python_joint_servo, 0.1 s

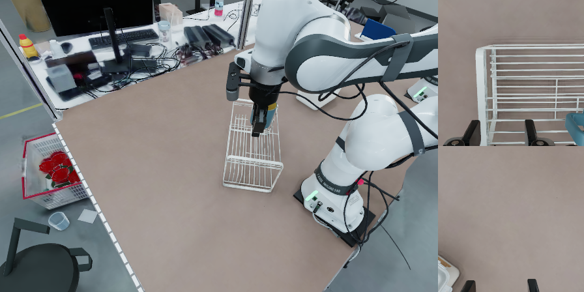R joints 6 -2 25 -111 4 126 -5, 524 -192 377, 25 17 -95, 57 -82 0, 49. L joints 19 -48 19 -157 13 108 -15, 226 722 281, -1 -5 -100, 68 -73 3, 43. Camera -51 1148 750, 46 -47 -75, -64 -76 8
right.servo_j([0.108, -0.035, 0.436, -1.931, 0.064, 2.198, -0.092])
right.gripper.move(0.049)
left.servo_j([0.333, -0.832, 0.333, -2.735, 0.226, 1.883, -0.268])
left.gripper.move(0.043)

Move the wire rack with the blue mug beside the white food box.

right.servo_j([0.108, -0.031, 0.437, -1.940, 0.063, 2.210, -0.092])
right.gripper.move(0.048)
left.servo_j([0.362, -0.789, 0.385, -2.731, 0.301, 1.962, -0.210])
